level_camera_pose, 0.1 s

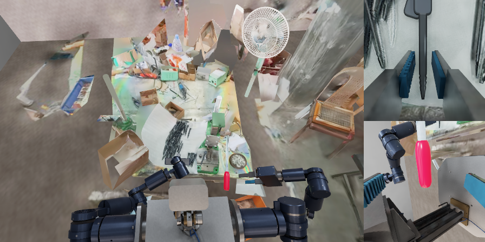R 302 990 311, -84 53 9, 53 85 -6, 91. L -43 1307 531, 2 94 35, 100 -1 -5, 19. Camera 1323, -1 83 56, 100 2 0
R576748328416553509553585494091 L489827383502594535600499495019

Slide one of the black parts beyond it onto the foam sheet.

R576748328416553509553585494092 L489826382502594534600499495019
